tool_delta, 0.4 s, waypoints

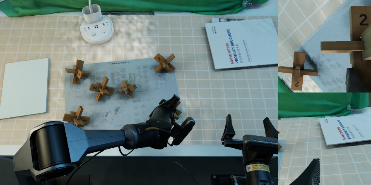R 309 685 196, 8 21 97, 100 0 -8, 100. L 81 778 269, 17 79 59, -58 56 -59, 25. Camera 855, 0 92 38, 100 0 0

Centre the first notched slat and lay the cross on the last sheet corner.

L504505511501501500475
